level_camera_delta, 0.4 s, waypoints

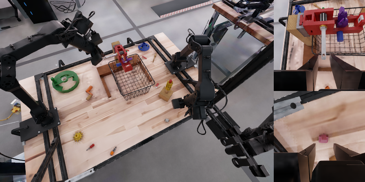R 283 717 326, -5 97 25, -98 1 -20, 30. L -187 512 525, 47 82 34, 42 13 -90, 19. Camera 774, 1 87 50, 100 -1 0

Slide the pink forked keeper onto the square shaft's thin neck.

R498534507503503504501 L500500500500500500501
